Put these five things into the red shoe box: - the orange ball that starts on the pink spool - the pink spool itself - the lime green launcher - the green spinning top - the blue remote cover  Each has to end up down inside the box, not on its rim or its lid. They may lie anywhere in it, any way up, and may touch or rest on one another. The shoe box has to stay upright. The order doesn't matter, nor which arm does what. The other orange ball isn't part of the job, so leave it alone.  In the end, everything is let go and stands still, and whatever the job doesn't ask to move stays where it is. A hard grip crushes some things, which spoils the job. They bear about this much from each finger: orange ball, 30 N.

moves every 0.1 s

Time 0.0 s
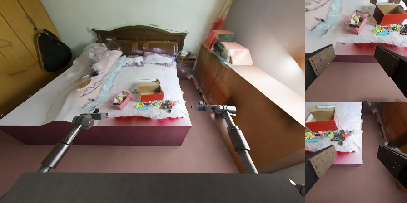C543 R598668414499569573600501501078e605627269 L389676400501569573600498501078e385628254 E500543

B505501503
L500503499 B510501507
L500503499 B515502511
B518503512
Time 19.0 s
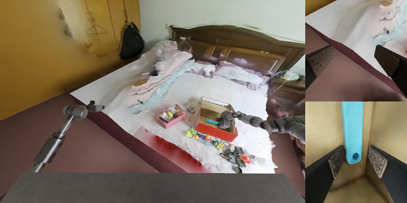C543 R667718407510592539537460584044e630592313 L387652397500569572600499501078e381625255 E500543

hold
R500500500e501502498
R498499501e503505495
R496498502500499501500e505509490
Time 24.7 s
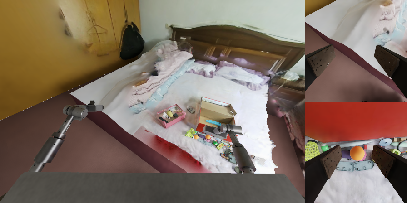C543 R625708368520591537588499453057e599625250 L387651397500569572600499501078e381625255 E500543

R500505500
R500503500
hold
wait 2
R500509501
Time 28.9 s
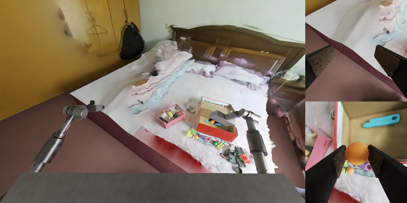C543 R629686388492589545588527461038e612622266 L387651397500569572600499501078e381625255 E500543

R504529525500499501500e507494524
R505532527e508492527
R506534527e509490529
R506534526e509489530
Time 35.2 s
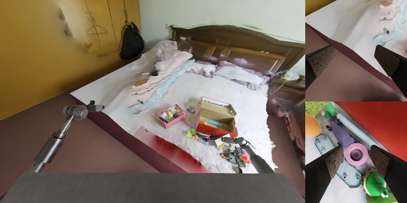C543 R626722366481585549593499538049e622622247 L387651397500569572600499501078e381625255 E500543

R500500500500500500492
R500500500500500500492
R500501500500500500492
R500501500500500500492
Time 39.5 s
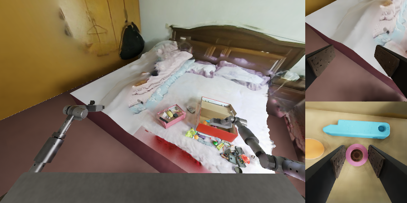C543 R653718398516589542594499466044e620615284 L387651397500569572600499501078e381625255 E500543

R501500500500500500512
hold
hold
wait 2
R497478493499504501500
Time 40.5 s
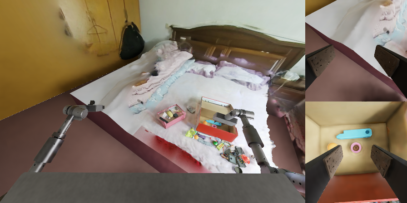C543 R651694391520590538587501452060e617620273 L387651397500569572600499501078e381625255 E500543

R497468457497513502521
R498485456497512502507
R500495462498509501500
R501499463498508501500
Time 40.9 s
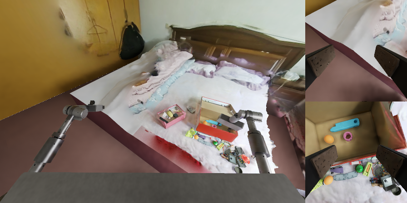C543 R650688374523592531579501438074e613623262 L387651397500569572600499501078e381625255 E500543

R500499477499505501500
R500504477499505501500
R501509469498508501500
R501511464498509501500
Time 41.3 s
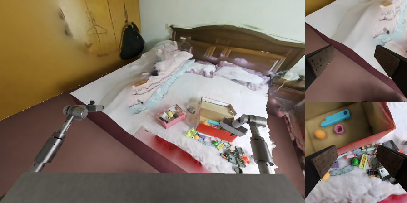C543 R650689364524593528573501432074e611624255 L387651397500569572600499501078e381625255 E500543

R500508477498505501500
R500516485498505501500
R500526485499508501500
R499529483499508501500
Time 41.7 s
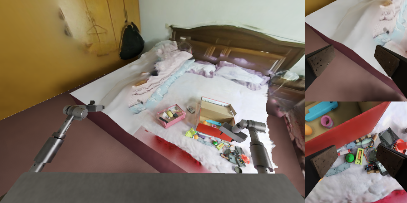C543 R650697355525594522565501424074e607625250 L387651397500569572600499501078e381625255 E500543

R499520488498505501500
R500517495499503501500
R501518498500502501500
R500517499499502500500
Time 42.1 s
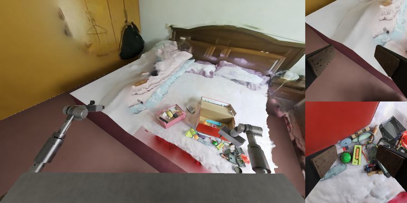C543 R651705352525595520561500421074e606625250 L387651397500569572600499501078e381625255 E500543

R500514500499502500500
R500511500
R500509499500502500500
R500507500
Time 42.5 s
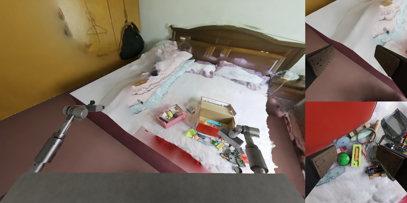C543 R651710352526595518559500419074e605625251 L387651397500569572600499501078e381625255 E500543

R500506500
R500505500
R500505500500501500500
R500505500
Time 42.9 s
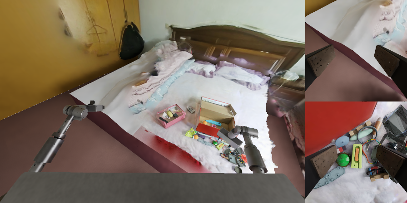C543 R651712352526595518558500419074e605625252 L387651397500569572600499501078e381625255 E500543

R500504500
R500503500
hold
hold
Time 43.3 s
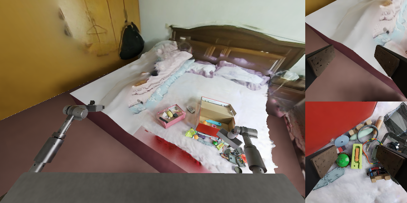C543 R651713352526595518558500418074e605625252 L387651397500569572600499501078e381625255 E500543

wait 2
R500509499499503501495
R499518499499505501495
R499521499500505500490
R499521499500504500490
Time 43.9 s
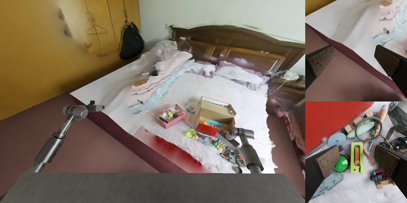C543 R651719351526595516553500415066e605625254 L387651397500569572600499501078e381625255 E500543

R500513499499502500490
R500504500500501500490
R500500500500500500490
R500500500500500500490
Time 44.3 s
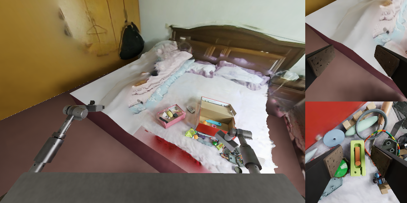C543 R650722351527595515551500414050e604625256 L387651397500569572600499501078e381625255 E500543

R500500500500500500490
R500500500500500500490
R500501500500500500490
R500501500500500500490
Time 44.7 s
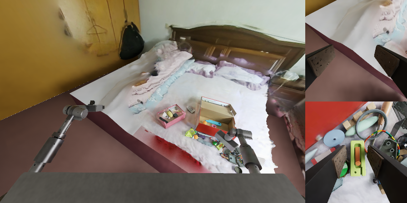C543 R650722351527595515551500414038e604625256 L387651397500569572600499501078e381625255 E500543

R500500500500500500490
R500500500500500500490
R500500500500500500490
R500500500500500500490
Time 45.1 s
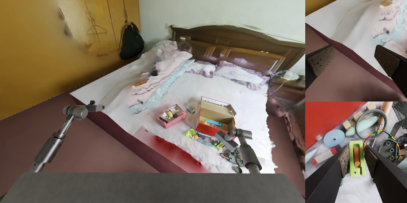C543 R650722351527595515551500414027e604625256 L387651397500569572600499501078e381625255 E500543

R500501500500500500490
R500500501500500500495
R500500500500500500495
R500479500499496498495
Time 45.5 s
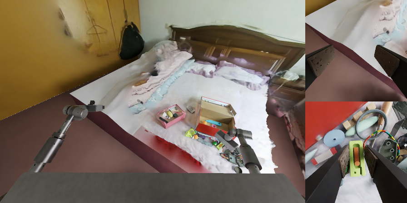C543 R650720351527595515552499415027e604625255 L387651397500569572600499501078e381625255 E500543

R500458500498491496505
R500450500497490496500
R500451500497491496500
R502452505497489495500
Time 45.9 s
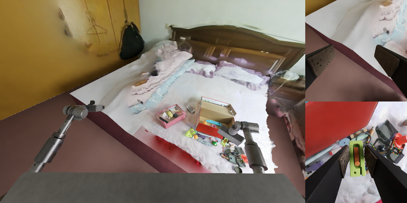C543 R650700352531594516564492423027e606625252 L387651397500569572600499501078e381625255 E500543

R505452510497488495500
R510457520497487495500
R514462530497486494500
R517467537496486493500
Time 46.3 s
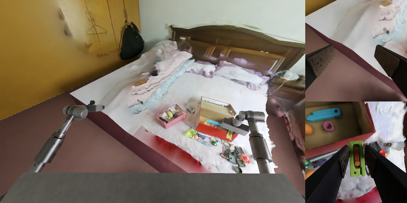C543 R655683361535592517576482438027e613623259 L387651397500569572600499501078e381625255 E500543

R518471540496486493500
R518471541497486494500
R518471540497486494500
R511483524498492496500
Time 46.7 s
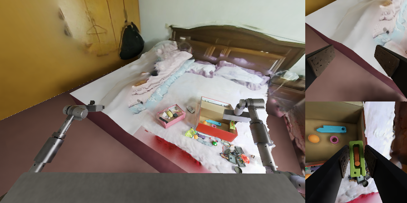C543 R662671377540590520585472455027e621619272 L387651397500569572600499501078e381625255 E500543

R503494508
hold
hold
hold
R501504502e500500501
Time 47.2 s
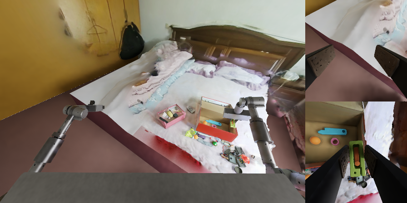C543 R662671377540590519585472456027e621619274 L387651397500569572600499501078e381625255 E500543

R505514506e500499505
R510526512500501500500e499497510
R512537516500502499500e498496515
R512544518e498495518
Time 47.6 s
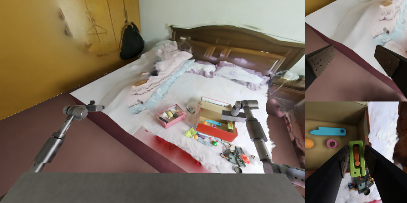C543 R666684382541589518584471455027e621617278 L387651397500569572600499501078e381625255 E500543

R509549517e498494519
R506550514e498493519
R503549510e498493519
R499545507500499500500e498493517
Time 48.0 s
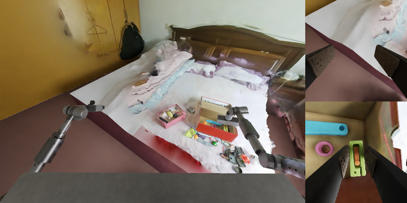C543 R668705387541589518584471455027e620614286 L387651397500569572600499501078e381625255 E500543

R496539504500498501500e498494514
R495529502e498495511
R497517501e499497506
R499506501e499499502
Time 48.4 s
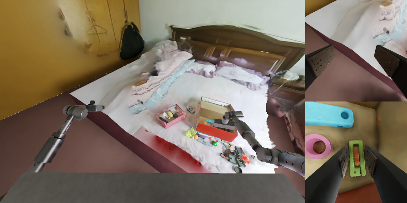C543 R667716387540590519585472456027e619612291 L387651397500569572600499501078e381625255 E500543

hold
hold
hold
hold
R500500500500499500515
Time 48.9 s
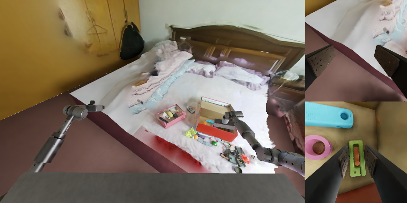C543 R667716388540590519585471456031e619612291 L387651397500569572600499501078e381625255 E500543

R500500500501499500515
R500501500500500500506
hold
hold
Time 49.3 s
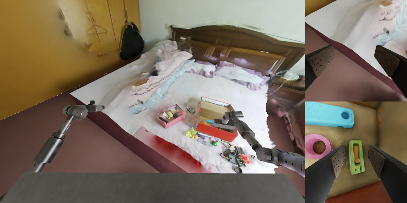C543 R667716387540590519586471457042e619612291 L387651397500569572600499501078e381625255 E500543

hold
R497477494501501502500
R494455488501502504500
R491450482501502505500
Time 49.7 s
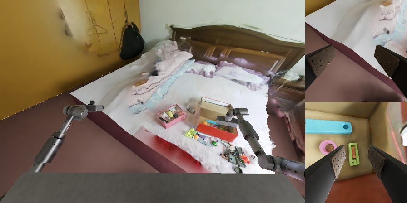C543 R666705387538590521586474455042e619615284 L387651397500569572600499501078e381625255 E500543

R489452479500502506500
R481459474501502506520
R474467468501503507520
R471485467500502507506
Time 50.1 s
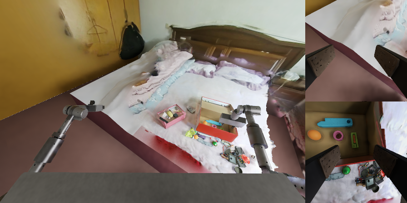C543 R658687376530593520586483452062e617620271 L387651397500569572600499501078e381625255 E500543

R474495473500502505500
R474500474500502505500
R483500484501501503500
R485509485500501503500
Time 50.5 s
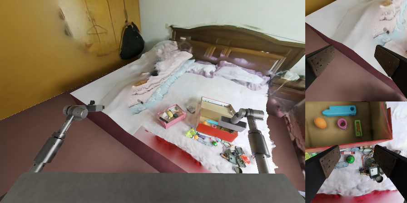C543 R648686365524595520586489450062e612623261 L387651397500569572600499501078e381625255 E500543

R480518481500502505500
R477520478501502506500
R486513486500501503500
R493519493500501502500
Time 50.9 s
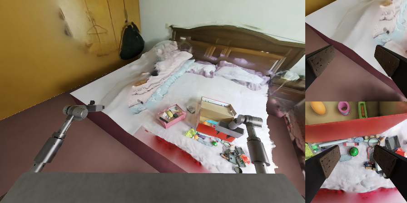C543 R641693359519596521585495448062e608625254 L388651397500569572600499501078e381625255 E500543

R494530495500501503500
R494533494500501503500
R496522496
R498519498500500501500
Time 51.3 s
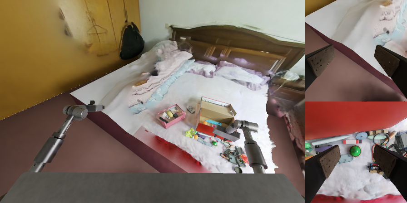C543 R639703357516597521585497447062e606625253 L387651397500569572600499501078e381625255 E500543

R499519500500500502500
R499517500
R500514500
R500512500
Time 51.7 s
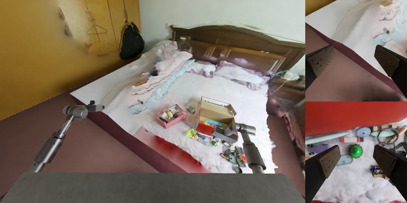C543 R639710357514597520585499447062e606625253 L387651397500569572600499501078e381625255 E500543

R500509500500501501500
R500507501
R500506501
R499506500
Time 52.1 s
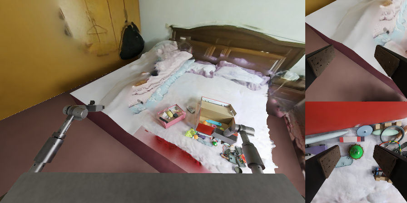C543 R639713357514597520584499446062e606625254 L387651397500569572600499501078e381625255 E500543

R500506500
R500506500
R500505500
R500502500
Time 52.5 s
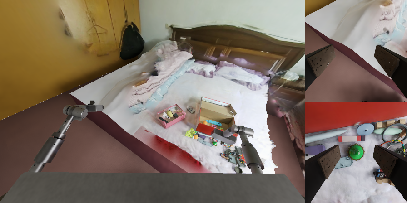C543 R639715357514597520584499446062e606625254 L387651397500569572600499501078e381625255 E500543

hold
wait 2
R499511500
R499520499
R499523499
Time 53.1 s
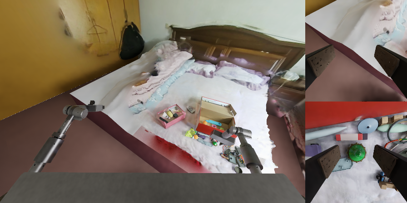C543 R639720356513597520584500446062e606625255 L387651397500569572600499501078e381625255 E500543

R499523499
R499513500500500501495
R499504500500500501495
R500500500500500500490
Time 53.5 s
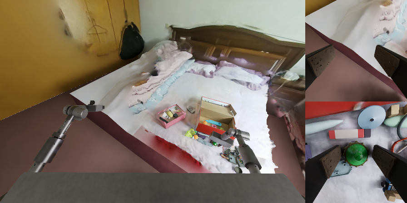C543 R639725356513597520584500446059e606624256 L387651397500569572600499501078e381625255 E500543

R500500500500500500490
R500501500500500500490
R500501500500500500490
R500500500500500500490
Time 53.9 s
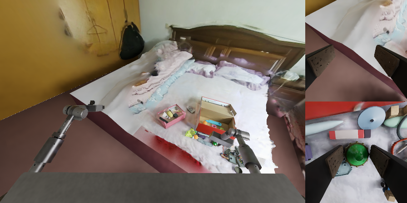C543 R639725356513597520584500446049e606624256 L387651397500569572600499501078e381625255 E500543

R500500500500500500495
R500500500500500500495
R500477500500499500495
R500454500501498499505
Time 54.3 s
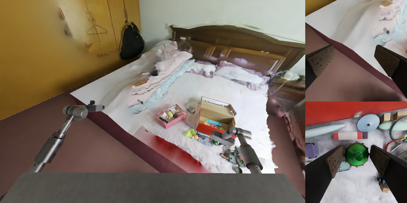C543 R639718357513597521585500447049e606625255 L387651397500569572600499501078e381625255 E500543

R500446501502497499500
R499447501501496499500
R500449510501496499500
R500451520502496499500
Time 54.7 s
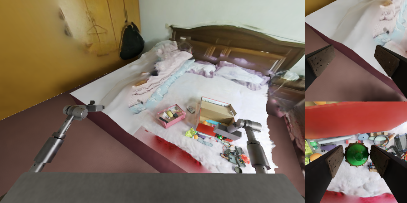C543 R639699358513597523587500451049e607625252 L387651397500569572600499501078e381625255 E500543

R499458534502495499500
R498465542502495499500
R498468547503495499500
R498469548503495499500
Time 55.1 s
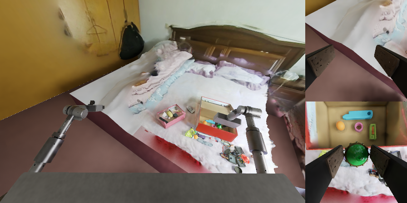C543 R638683374513595527590500457049e611623265 L387651397500569572600499501078e381625255 E500543

R499481529501497499500
R500494509
hold
hold
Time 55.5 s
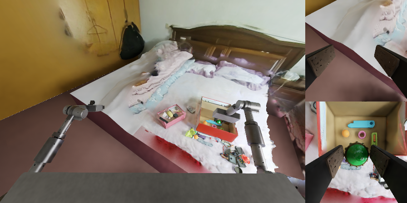C543 R638678382513595529591500459049e612621272 L388651397500569572600499501078e381625255 E500543

hold
R500503502e500500501
R501511506e501499506
R502523512499500501500e502497512
R503532517498500501500e503494519
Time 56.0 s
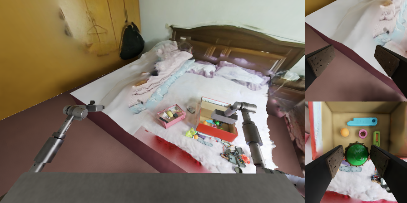C543 R638686384512596527591500459049e613620275 L388651397500569572600499501078e381625255 E500543

R502538519497500501500e503492524
R501542518497501501500e503490526
R500544516497500501500e503489527
R498543513497500501500e503488527
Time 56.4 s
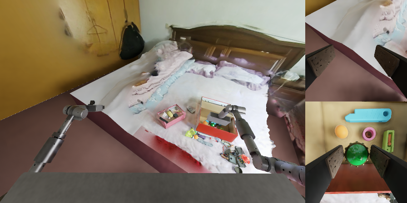C543 R638704391511597522591499459049e614616285 L388651397500569572600499501078e381625255 E500543

R496540509497500501500e502488525
R495534506498500501500e502488523
R494528503498500501500e501490519
R495521501e501491515
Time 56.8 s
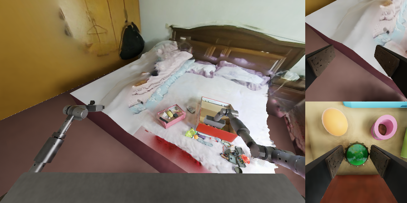C543 R636717392509598519591499460049e615612294 L388651397500569572600499501078e381625255 E500543

R497512501e501495509
R499504501e501497504
hold
hold
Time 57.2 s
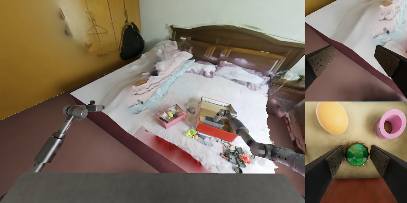C543 R636720392509598518591499460049e615611295 L388651397500569572600499501078e381625255 E500543

hold
hold
R501500500499500501514
R500501500499500501509
hold
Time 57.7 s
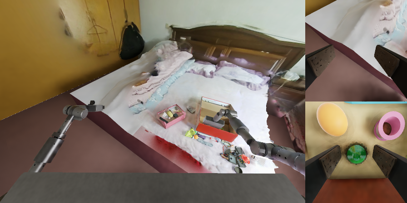C543 R636720393509598518591499459060e615610296 L388651397500569572600499501078e381625255 E500543

hold
hold
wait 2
R498480494
R495461489
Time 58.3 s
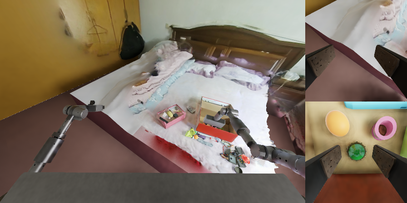C543 R636713392509598519591499459058e615612293 L388651397500569572600499501078e381625255 E500543

R494456486
R494457485
R494456487
R494456487
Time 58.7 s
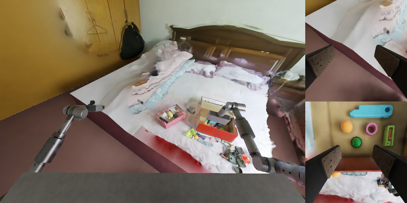C543 R633694387509598518591499459058e614617283 L388651397500569572600499501078e381625255 E500543

R494456487
R495456486
R497475492
R499494498
